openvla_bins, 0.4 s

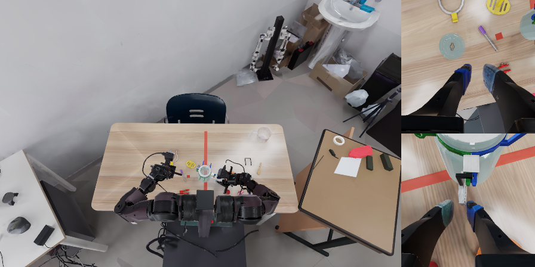R 98 275 1345, -72 13 68, 31 -82 49, 15. L -164 197 1225, 12 12 99, 96 24 -15, 14. Camera 1337, 0 -51 -86

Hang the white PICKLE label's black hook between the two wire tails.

132 129 126 128 128 129 43 128 128 128 128 128 128 38
